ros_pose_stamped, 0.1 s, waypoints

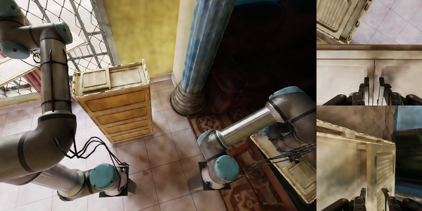R 64 -879 552, -81 -27 -52, -48 -21 85, 30. L 561 623 1114, 36 34 -87, -68 73 1, 37. Camera -124 43 1628, 54 -3 -84, -6 -100 0
right_pose: {position: {x: 0.0642, y: -0.8788, z: 0.5523}, orientation: {x: 0.719, y: -0.492, z: -0.295, w: 0.392}}
right_gripper: {position: 0.0304}
left_pose: {position: {x: 0.5606, y: 0.6226, z: 1.1137}, orientation: {x: -0.351, y: 0.900, z: 0.096, w: 0.239}}
left_gripper: {position: 0.0367}

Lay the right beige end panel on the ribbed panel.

right_pose: {position: {x: 0.0504, y: -0.8836, z: 0.5454}, orientation: {x: 0.721, y: -0.491, z: -0.295, w: 0.389}}
right_gripper: {position: 0.0300}
left_pose: {position: {x: 0.5607, y: 0.6226, z: 1.1136}, orientation: {x: -0.350, y: 0.901, z: 0.093, w: 0.239}}
left_gripper: {position: 0.0004}
